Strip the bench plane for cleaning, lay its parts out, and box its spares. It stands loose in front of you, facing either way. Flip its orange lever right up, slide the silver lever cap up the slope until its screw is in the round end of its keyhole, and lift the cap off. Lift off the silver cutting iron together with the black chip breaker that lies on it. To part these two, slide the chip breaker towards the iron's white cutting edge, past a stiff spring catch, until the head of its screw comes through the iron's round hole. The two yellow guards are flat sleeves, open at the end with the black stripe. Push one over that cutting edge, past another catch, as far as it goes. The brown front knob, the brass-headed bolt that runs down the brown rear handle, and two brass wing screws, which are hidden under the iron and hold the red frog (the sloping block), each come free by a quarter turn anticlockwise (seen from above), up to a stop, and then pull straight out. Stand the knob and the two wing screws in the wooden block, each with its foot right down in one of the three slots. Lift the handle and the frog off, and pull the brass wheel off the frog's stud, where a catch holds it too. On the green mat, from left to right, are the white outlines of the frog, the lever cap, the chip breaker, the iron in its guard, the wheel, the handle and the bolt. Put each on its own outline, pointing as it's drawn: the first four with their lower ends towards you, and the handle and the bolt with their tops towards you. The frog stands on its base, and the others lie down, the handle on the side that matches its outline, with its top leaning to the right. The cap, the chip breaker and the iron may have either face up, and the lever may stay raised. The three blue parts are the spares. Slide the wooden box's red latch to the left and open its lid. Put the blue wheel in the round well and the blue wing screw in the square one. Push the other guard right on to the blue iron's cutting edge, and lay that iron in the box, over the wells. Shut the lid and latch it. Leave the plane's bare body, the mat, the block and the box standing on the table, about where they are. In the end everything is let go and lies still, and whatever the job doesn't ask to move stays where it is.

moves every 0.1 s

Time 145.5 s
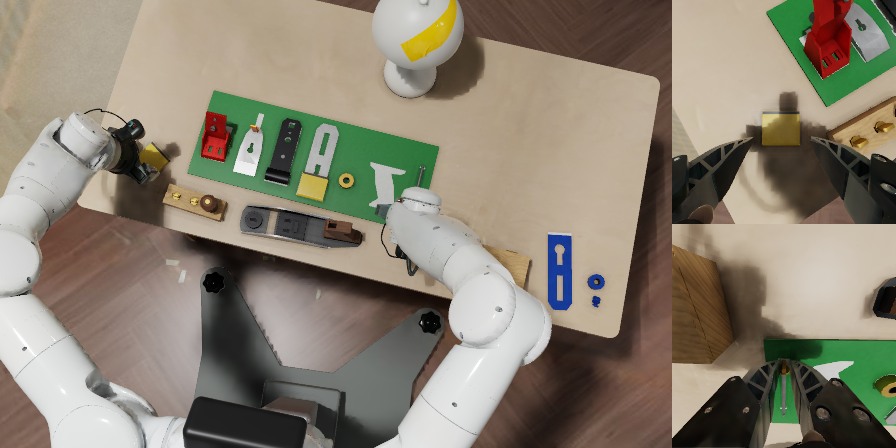C578 R537847326506597524403500526016e553724263 L394841356519596518569500428069e376732280

hold
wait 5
R500487499500500500540
R499475498500500500540
R498468498502500499540
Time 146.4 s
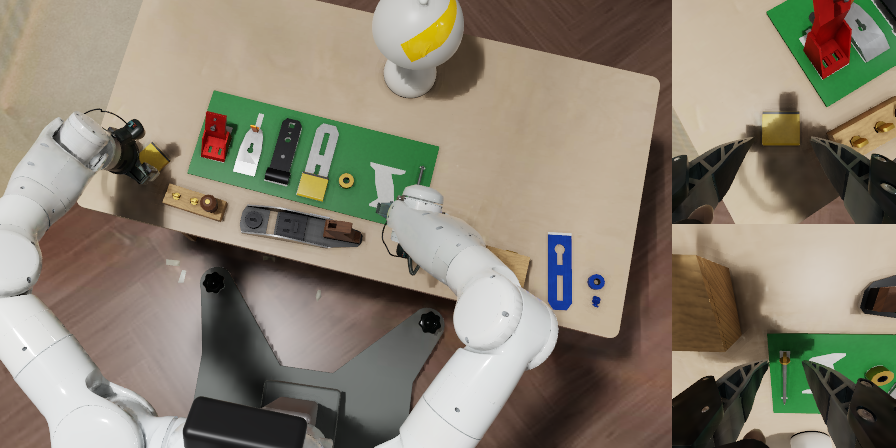C578 R537841325507597524403500526055e554719261 L394841356519596518569500428069e376732280

R496468498503499498522
R486463495504497496510
R478457493506497494500
R466459489506496494500
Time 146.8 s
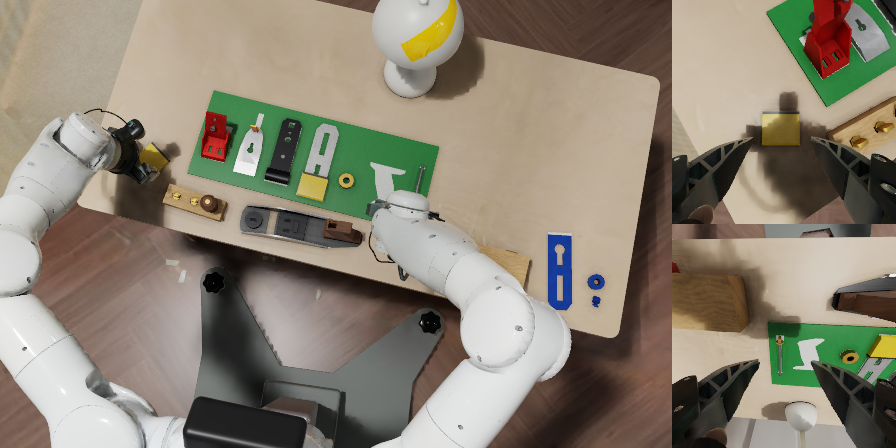C578 R531826323513594531403505524071e553709257 L394841356519596518569500428069e376732280

R460465488506496494500e492480495
R460476488505496495500e490488500
R462485488504497497500
R467489489503497496500
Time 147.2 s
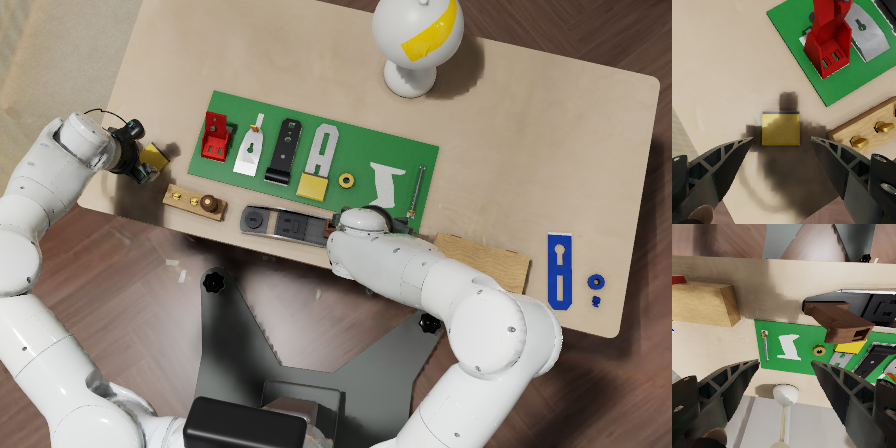C578 R517816319518590539403511521071e548703258 L394841356519596518569500428069e376732280

R466493490503497496500
R468496490503498496500
R472499490502498497500
R478500492502498498500
